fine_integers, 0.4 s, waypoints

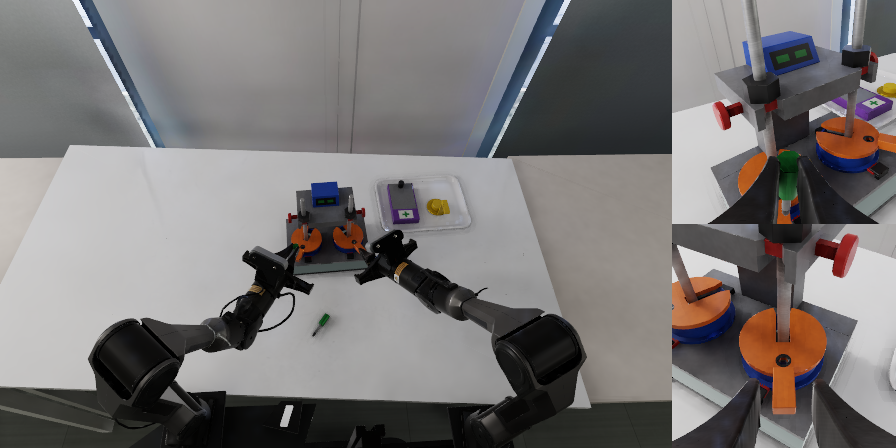R 368 -61 128, 69 52 -51, 60 -80 0, 30. L 333 114 172, 91 -38 -18, -41 -91 -11, 13. Camera -107 9 960, 55 1 -84, 4 -100 1
36794,-6089,12784,-23515,-7880,-13458,2971,33310,11358,17199,22070,-5759,18801,1331

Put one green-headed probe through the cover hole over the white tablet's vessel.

36795,-6089,12783,-23504,-7884,-13463,3048,36266,10464,16676,22026,-5777,18911,0
